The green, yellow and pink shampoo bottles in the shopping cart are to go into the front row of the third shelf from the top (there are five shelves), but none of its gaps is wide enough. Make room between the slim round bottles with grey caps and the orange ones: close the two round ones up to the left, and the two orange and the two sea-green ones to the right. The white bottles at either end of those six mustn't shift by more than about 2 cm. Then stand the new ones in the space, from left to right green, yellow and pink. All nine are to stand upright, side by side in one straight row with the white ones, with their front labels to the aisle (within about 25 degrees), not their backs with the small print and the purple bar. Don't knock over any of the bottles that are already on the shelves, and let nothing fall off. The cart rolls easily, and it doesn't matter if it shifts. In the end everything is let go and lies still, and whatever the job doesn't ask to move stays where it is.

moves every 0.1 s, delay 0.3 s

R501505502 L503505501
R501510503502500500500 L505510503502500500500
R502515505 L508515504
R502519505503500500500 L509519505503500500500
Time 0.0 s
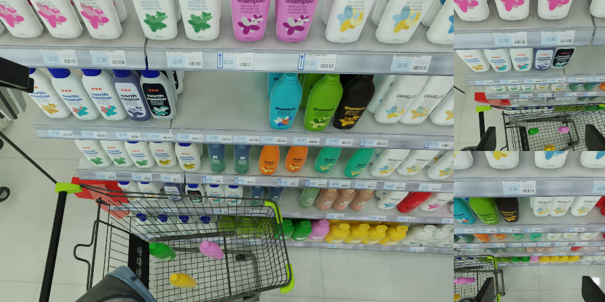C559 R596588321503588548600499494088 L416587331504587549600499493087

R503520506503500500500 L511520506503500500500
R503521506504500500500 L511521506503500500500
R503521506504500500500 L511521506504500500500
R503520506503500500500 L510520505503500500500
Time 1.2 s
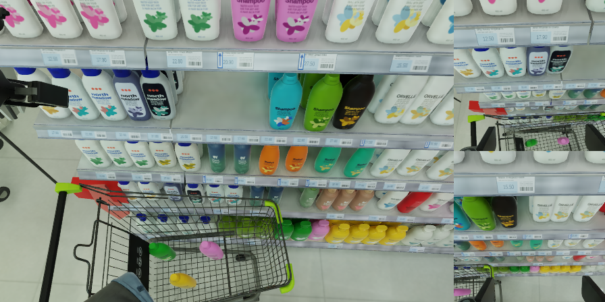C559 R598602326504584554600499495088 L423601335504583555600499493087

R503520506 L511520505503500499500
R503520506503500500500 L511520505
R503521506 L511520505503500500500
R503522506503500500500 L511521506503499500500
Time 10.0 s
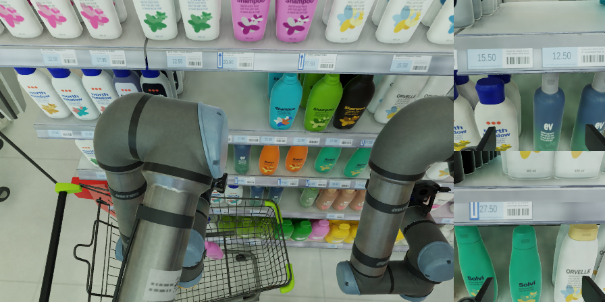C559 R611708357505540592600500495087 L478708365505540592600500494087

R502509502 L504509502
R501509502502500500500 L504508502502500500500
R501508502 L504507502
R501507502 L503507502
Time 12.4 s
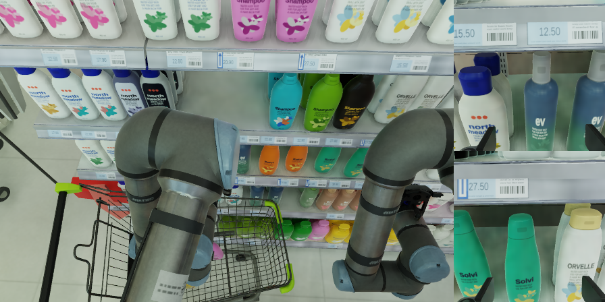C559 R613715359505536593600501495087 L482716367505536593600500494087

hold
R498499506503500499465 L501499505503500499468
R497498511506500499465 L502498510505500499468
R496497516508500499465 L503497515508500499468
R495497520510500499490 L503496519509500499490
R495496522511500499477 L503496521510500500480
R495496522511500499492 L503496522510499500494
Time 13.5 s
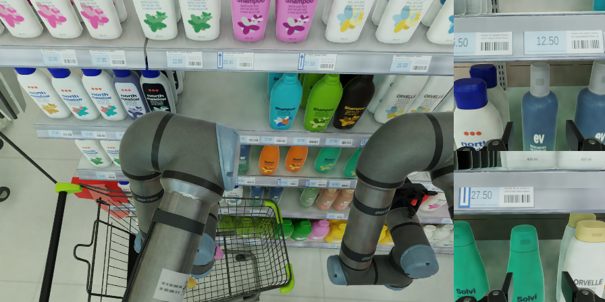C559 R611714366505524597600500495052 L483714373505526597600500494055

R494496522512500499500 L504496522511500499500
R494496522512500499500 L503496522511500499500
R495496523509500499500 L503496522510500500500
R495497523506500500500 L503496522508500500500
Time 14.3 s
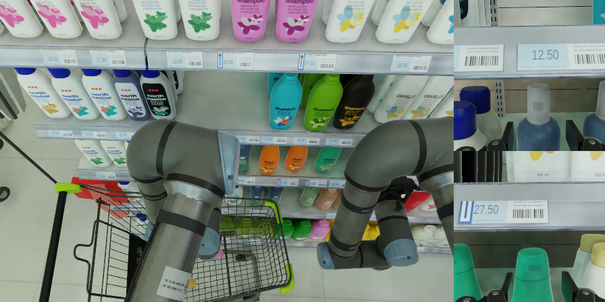C559 R609712376505507600600500495053 L485712383505509599600500495055

R500498524 L502499523
R501498525 L501499523
R501498520500500500460 L501499523
R501498516500500500460 L501498524
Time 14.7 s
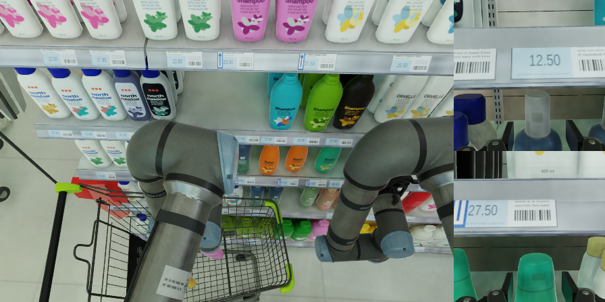C559 R608713382505507600600500495053 L485712388505507600600500495055

R500498510500500500460 L501498519500500500460
R500498506 L501498515500500500460
R500498504500500500460 L500498510500500500460
R500498502500500500463 L500498506
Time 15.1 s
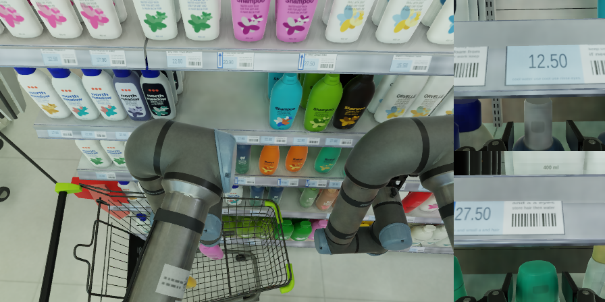C559 R609713386505507600600500495041 L486712394505507600600500495055

R500493502500500500463 L500498504500500500460
R501488501501500500463 L500498503500500500460
R506487501 L499492502500500500460
R511489500 L498487502500500500460
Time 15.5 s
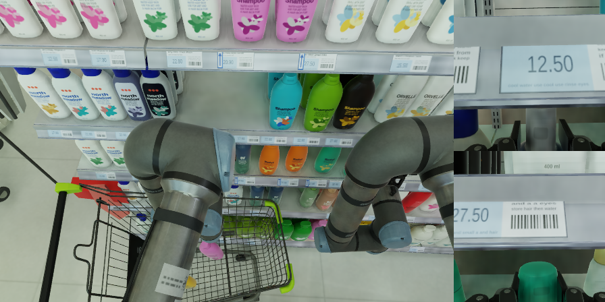C559 R609713387505508600600500495037 L486712396505507600600500494041

R515492500 L493486501
R518495499 L487488500
R520497499 L483492500
R521498499 L479494499
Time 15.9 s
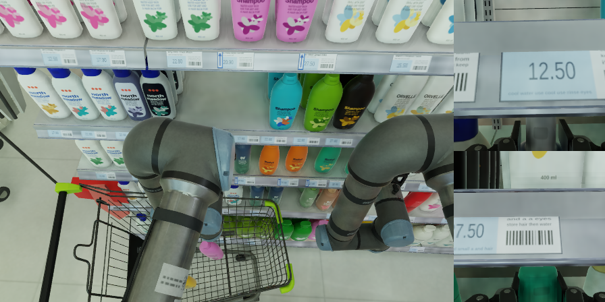C559 R610710387505507600600500495037 L486711396505508600600500494041

R519502499 L478496499
R516506500 L477497499
R511507500 L480501499
R507509500 L482505499
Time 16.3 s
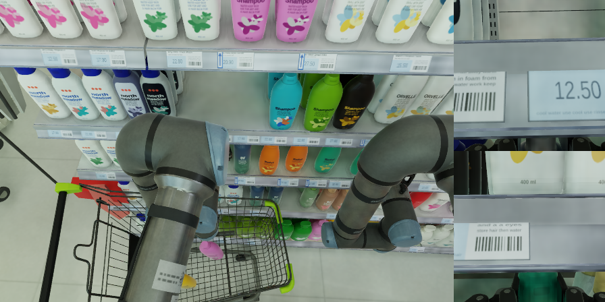C559 R615709387505507600600500495037 L482709396505508600600500494041

R504508499499500500516 L487507499
R502506499499500500516 L492509498
R501504499499500500516 L495508498500500500515
R500503499500500500516 L498506499500500500515
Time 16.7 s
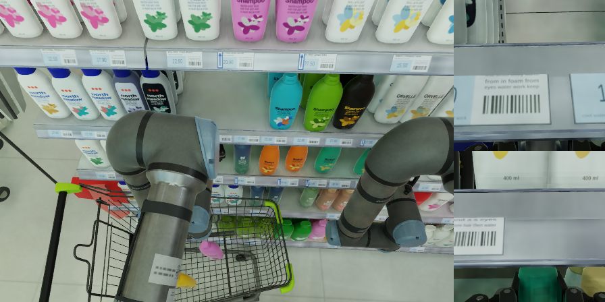C559 R618711387505507600600500495037 L477709396505507600600500494041

R500503493500500500515 L499504499500500500515
R499503488 L500502499500500500515
R499502482 L499502493500500500514
R499501478 L499502488
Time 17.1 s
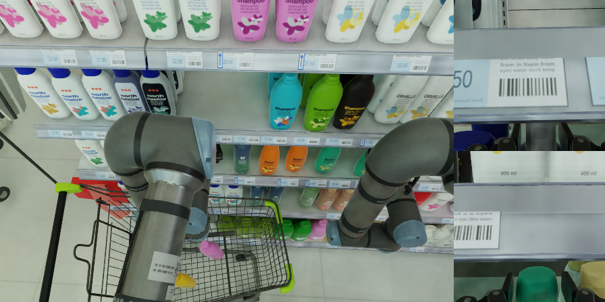C559 R618711387505507600600500495053 L476711396505508600600500494042

R498501477 L499502482
R498501476 L499502478
R496501477 L499502477
R493501478 L499502476
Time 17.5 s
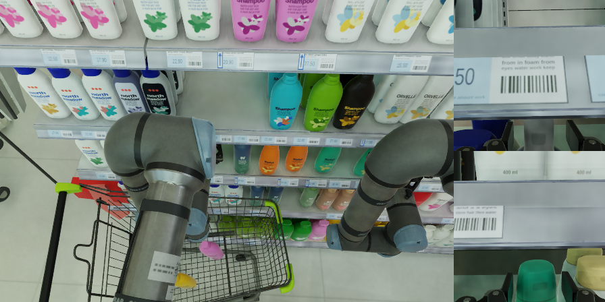C559 R618712383505507600600500495053 L476711395505507600600500495056

R488500482 L501502476
R483500487 L504502476
R480500492499500500500 L509502480
R478500495 L514502483
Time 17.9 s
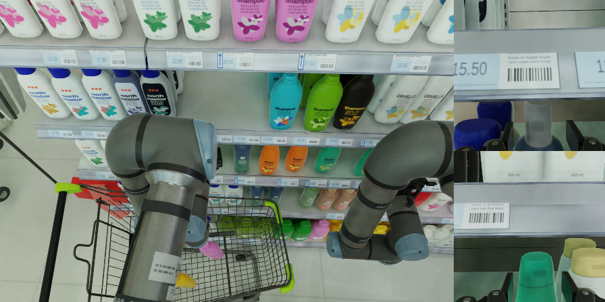C559 R617712378505507600600500495053 L475711390505507600600500495056

R477501498497500500500 L518502487
R476501499497500500500 L520502491498500499500
R476501500497500501500 L522501493
R475499500497500501500 L523501495497500500500
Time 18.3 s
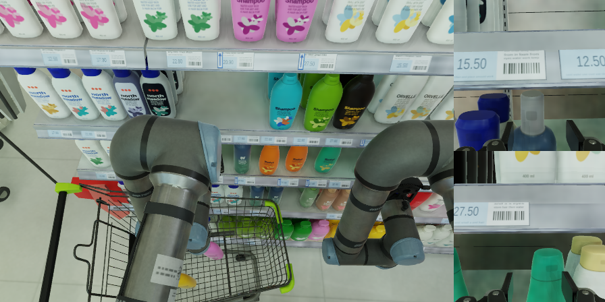C559 R612712376505507600600500495053 L478711385505507600600500495056

R475498501 L523499496
R475498501497500500500 L523499497497500500500
R476498501 L523499497
R476498501497500500500 L524499497497500500500
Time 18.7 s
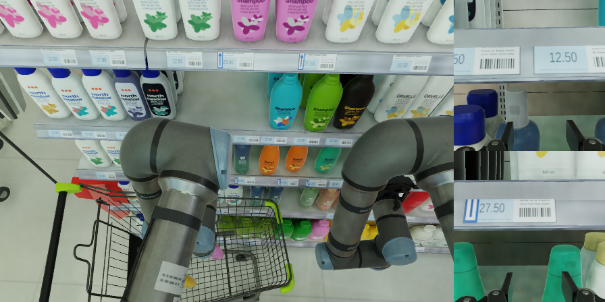C559 R606713376505510599600500495053 L483712384505509599600500495056

R476499501497500500500 L524499497497500500500
R476499501497500500500 L524499497497500500500
R476499501497500501500 L524499497497500500500
R475499501 L524499497497500500500
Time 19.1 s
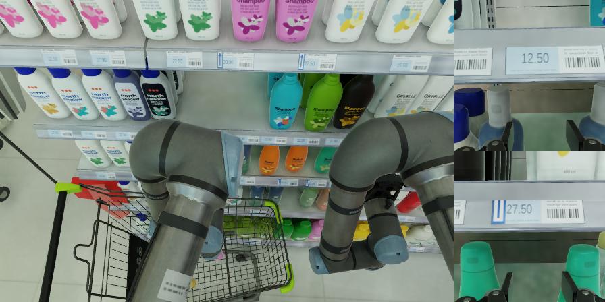C559 R600713376505513599600500495053 L488712383505512599600500495056

R475498501497500501500 L524499497
R476498501 L523499497497500500500
R482497501 L518499497
R483496501498501500500 L517499497
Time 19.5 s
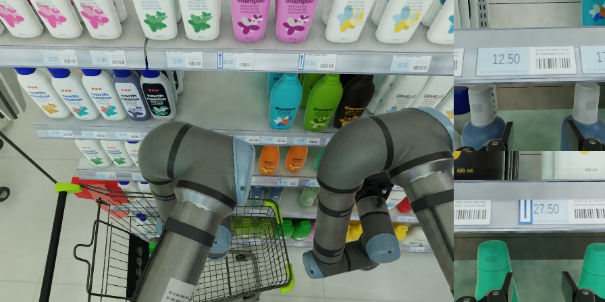C559 R595713376505515599600500495053 L494712382505514599600500495056

R485494500 L516498498498500500500
R486494500498500500500 L515497498
R486493500 L514496498
R487492501498500500500 L513495498498500499500
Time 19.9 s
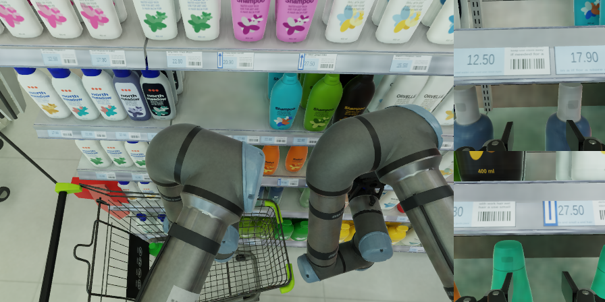C559 R590712376505517598600500495053 L498712381505516599600500495056

R488492501 L513494498
R489492501 L511494499
R488490501498500500500 L513492498498500500500
R486488500 L515491498
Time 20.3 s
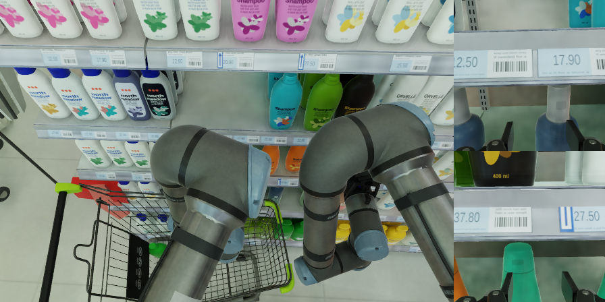C559 R587711376505518598600500495053 L501712381505517598600500495056

R488490500 L513491498
R491492500 L511493498498500500500
R495495500 L508494498
R497497500 L506495498
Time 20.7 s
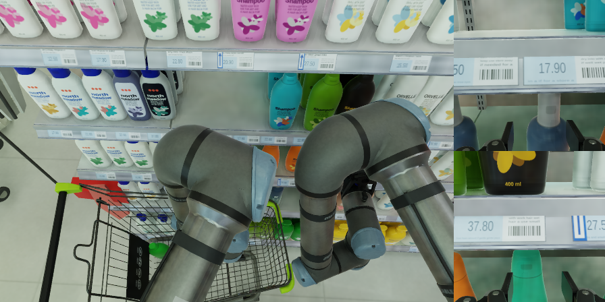C559 R584709376505520598600500495053 L504710381505519598600500495056

R498498500 L504496499
L504496499
L504497499
L504497499
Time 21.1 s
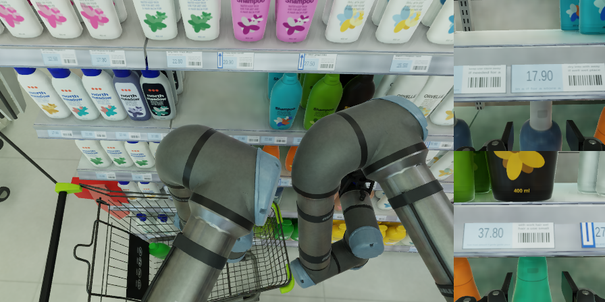C559 R583708376505520598600500495053 L506709380505520598600500495056

L504497499
L503497499
L503496499
L503497499499500500500
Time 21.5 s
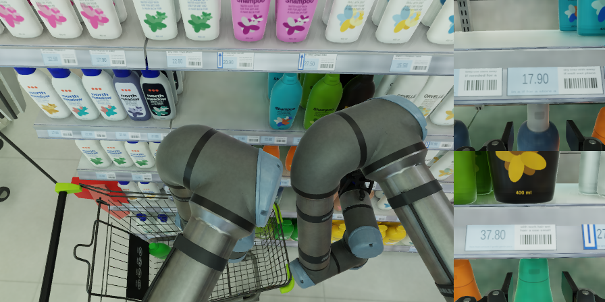C559 R582708376505520598600500495053 L507708380505520598600500495056

L502497499
L502498499
hold
hold
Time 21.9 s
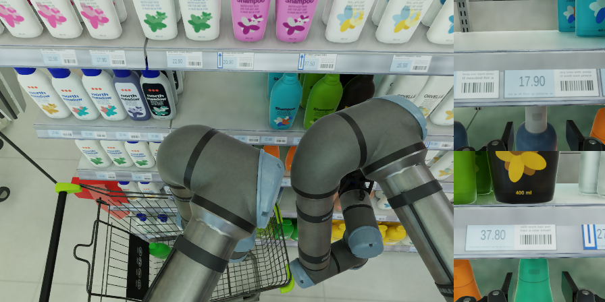C559 R582708376505520598600500495053 L508708380505521598600500495056

hold
hold
hold
hold
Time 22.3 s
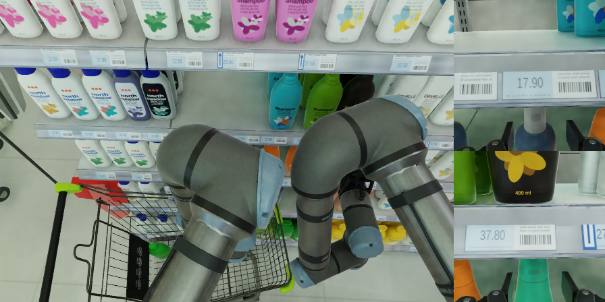C559 R583708377505520598600500495053 L508707380505521598600500495056

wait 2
R500503504501500500500 L499503505502500500500
R500506508504500500500 L499506509505500500500
R499509512506500500500 L498509514507500500500
R499510515508500500500 L498512516508500500500
R499510517508500500500 L498512518509500500500
R499510518509500500500 L498512519509500499500
R500508519508500500500 L498510520508500499500
R500507520507500500500 L499509521507500500500
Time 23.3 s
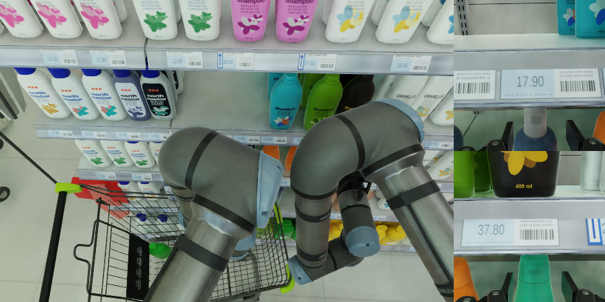C559 R582710379505515599600500495053 L508709383505515599600500494056

R500504520505500500500 L499507521505500500500
R501503521503500500500 L500505521503500500500
R501502521 L500504522
R501501521 L500503522
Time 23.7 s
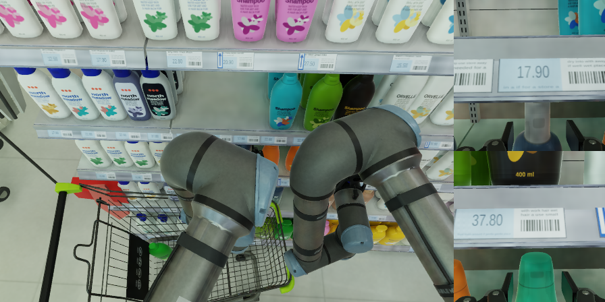C559 R582712384505509599600500495053 L508711388506509599600500494056

R501500517501500500460 L500503518500500500460
R500499514501500500460 L500503514500500500460
R500498510501500500460 L500502509500500501460
R500498506 L499502505
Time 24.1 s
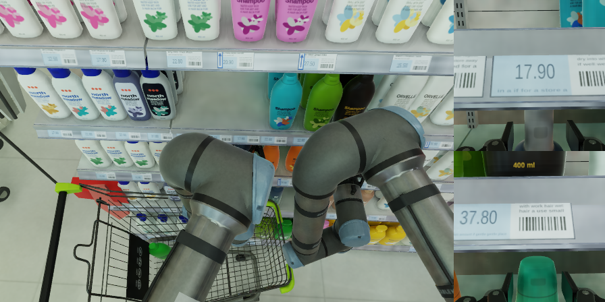C559 R582713389505508600600500495053 L508711393506507600600499494056

R500498504500500500460 L499502503500500501460
R500498502500500500462 L499502501500500500460
R501493502500500500462 L498497501500500500460
R502487501500500500462 L498492500500500500460
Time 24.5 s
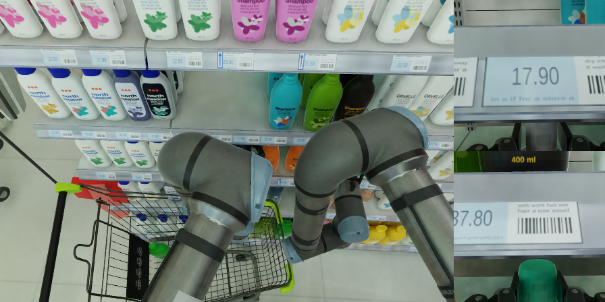C559 R583713391505507600600500495038 L508711395506507600600500494040

R507487500 L492491500
R513489499 L487491500
R518493498 L483491501
R521496498 L480493501
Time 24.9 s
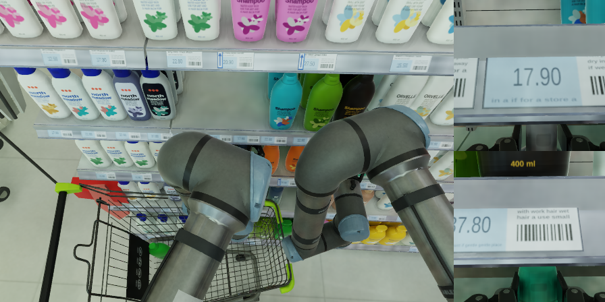C559 R583710391505507600600500495038 L507711395506508600600500494039

R523498498 L478495501
R523498498 L478496500
R524499497 L477496500
R524499497 L477496500
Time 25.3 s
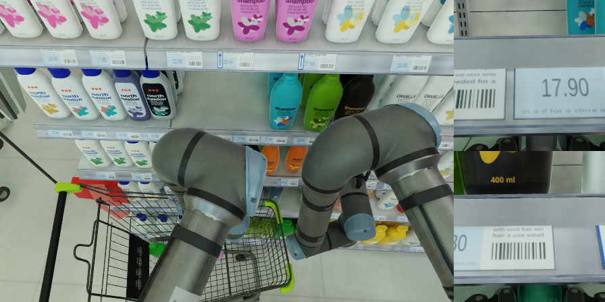C559 R587709391505507600600500495038 L504710396506508600600500494039

R524499497 L477496501
R524499498 L477496501
R524499498 L477496501
R524499498 L477496501
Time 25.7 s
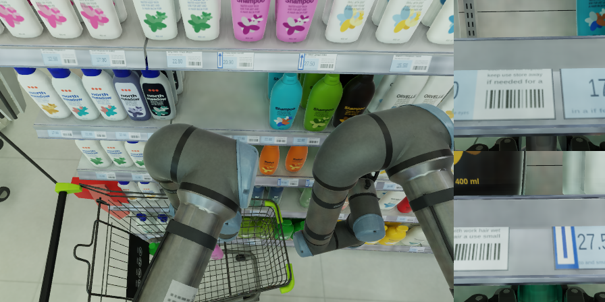C559 R593709390505507600600500495038 L498710396506508600600500494039

R521502498 L479500500
R519506498 L482504500
R513507499 L488505500
R508509499 L492507499
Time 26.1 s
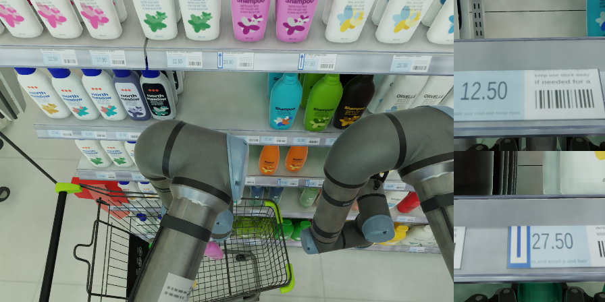C559 R599709390505507600600500495038 L492710396506508600600500494039

R504508499500500500515 L496506499500500500517
R502506499500500500515 L498504499500500500517
R501504499500500500515 L499502500500500500517
R501503499500500500515 L500502500500500500517
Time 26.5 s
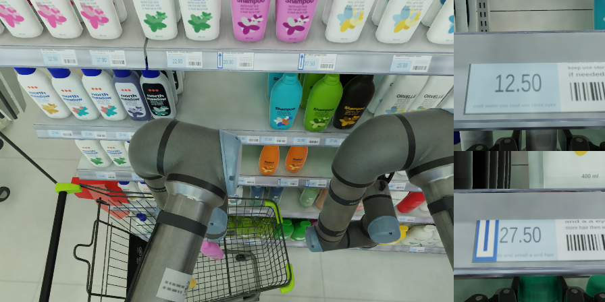C559 R602711390505507600600500495038 L490711396506508600600500494039

R500502494500500500514 L499501494500500500515
R499502488 L499501489
R499502484 L499500484
R499501481 L499501481
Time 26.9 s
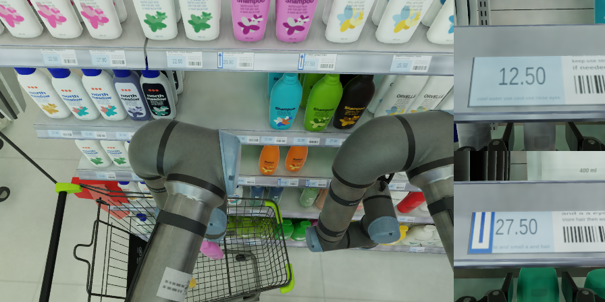C559 R602711389505507600600500495053 L489711396506507600600500494056

R499501484 L500501484
R499500484499500500500 L500500484
R499499485498500500500 L500499485498500500500
R499499486497500500500 L500498486
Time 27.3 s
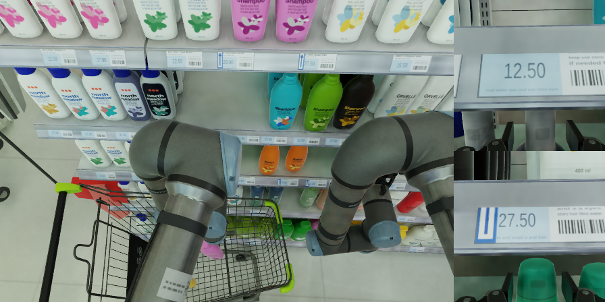C559 R602712386505507600600500495053 L489711393506507600600500494055

R499496485495500500500 L500495485495500500500
R498493485494500500500 L500491484494500500500
R498489484493500501500 L500488483493500500500
R498488483492500501500 L500488482492500500500
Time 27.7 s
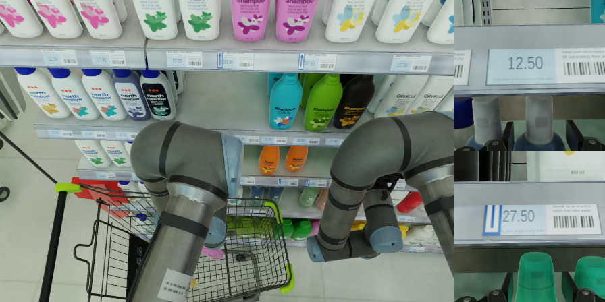C559 R602712382505509599600500495053 L489712389505509599600500495055

R499487483491500501500 L500487482491500500514
R499487483491500501500 L500486482491500500514
R499490487493500500500 L500489486493500500514
R499493491495501500500 L500492490495500500514
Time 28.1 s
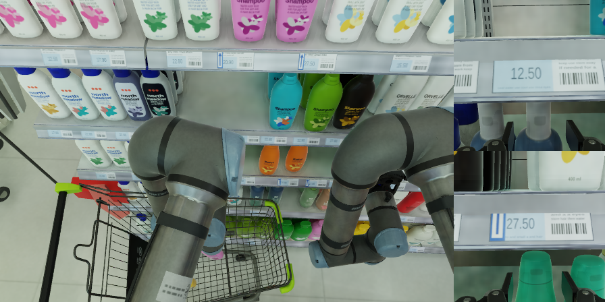C559 R601710378505515599600500495053 L489710385505515599600500495055

R499496495497501500500 L500494494
R499497497 L500496497
R499498499 L500497499
L501498499
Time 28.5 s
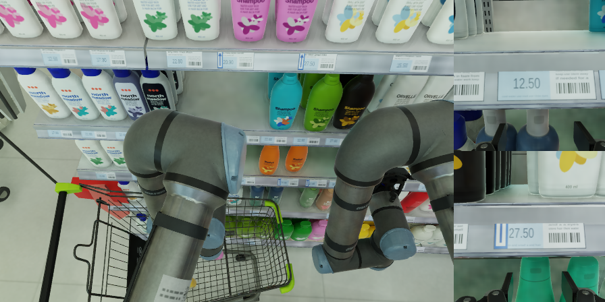C559 R601708375505520598600500495053 L488708382505521598600500495069

L501498500
hold
hold
hold
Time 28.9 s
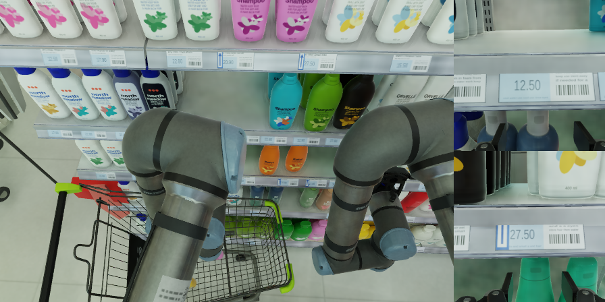C559 R601707375506521598600500494053 L488707382505521598600500495069

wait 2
L500505499499500499500
L501519497495500496500
L502540493489499491500
L502565486481497486500
L502589478474494481500
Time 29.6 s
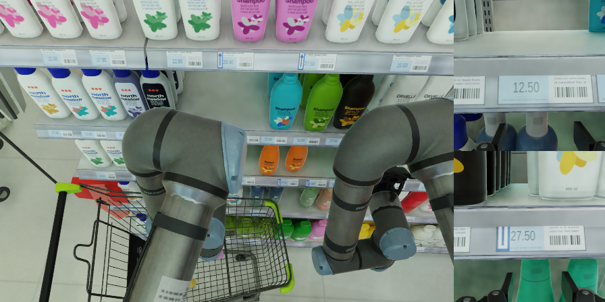C559 R601707375506521598600500494053 L489707382505522598600499495069

L501608468468491477500
L499621457463488475500
L499597463470489480500
L497600455469487480500
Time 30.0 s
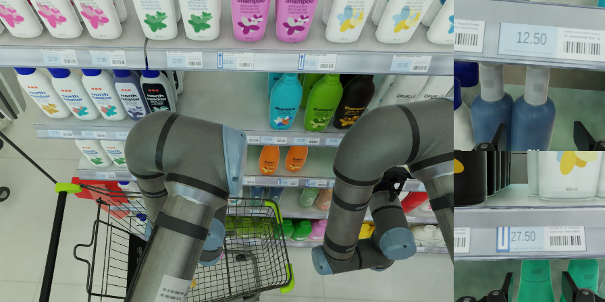C559 R601707375506521598600500494053 L489723378506536593599486499069

L495599448468484481500
L493602440467481481500
L491597437468480482500
L491584440471481485500
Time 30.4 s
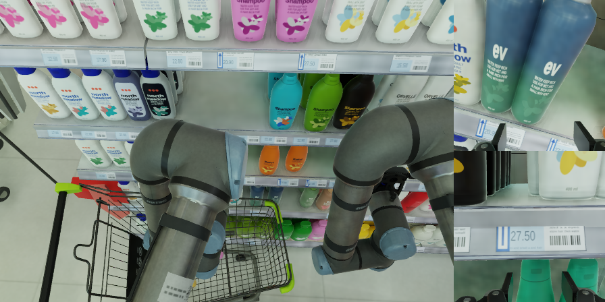C559 R601707375506521598600500494053 L489748369506559581594470514069

L492564452478485489500
L494542466485490493500
L496526479491494496500
L497514488495497498500
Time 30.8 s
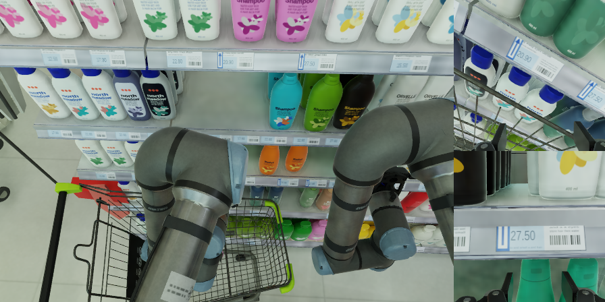C559 R601707375506521598600500494053 L487769355505576564585463537069

L498508493
L499505496
L499503497
L499502498
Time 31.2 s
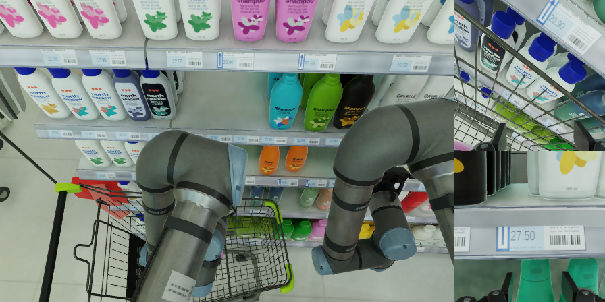C559 R601707375506521598600500494053 L487775351504581559582463544069

L499501499
hold
hold
hold
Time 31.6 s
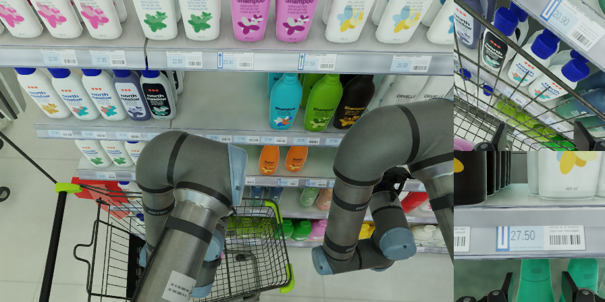C559 R601707375506521598600500494053 L486776350504581558582464544069

hold
L498504500498498499500
L492517497492492495500
L483536491484483489500
L474554484474472483500
L467568475466461478500
L464573465460452475500
L465571458457446474500
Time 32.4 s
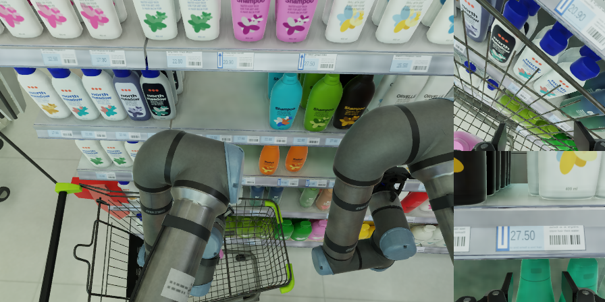C559 R601707375506521598600500494053 L484781348504586551576464554069

L470562455458445475500
L476549457462450479500
L484535466470460484500
L490521477480473490500
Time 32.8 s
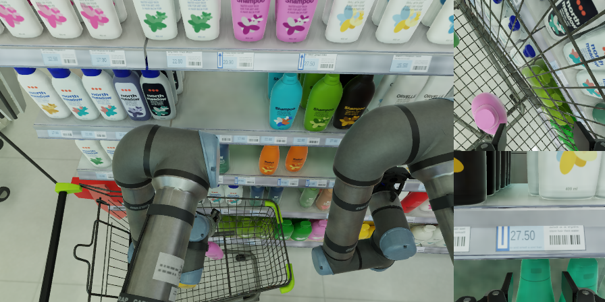C559 R601707375506521598600500494053 L475799340509597523541476588069

L495512487488484494500
L498506494494491497500
L499503498497496498500
hold
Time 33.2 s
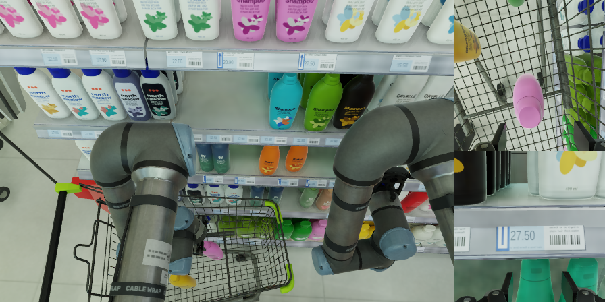C559 R601707375506521598600500494053 L471807332517599503509495599069

hold
hold
hold
hold
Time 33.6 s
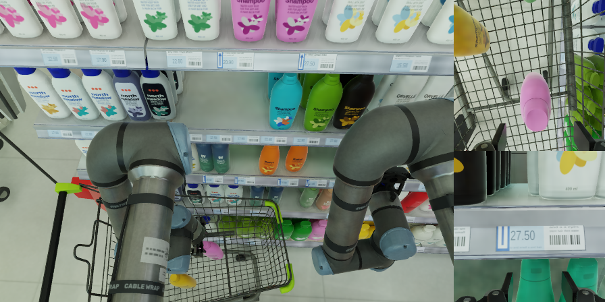C559 R601707375506521598600500494053 L471807331518598501506498600069

hold
R495501502
R479504507
R456508512499500500500
R430513516
R408516515
R394517511
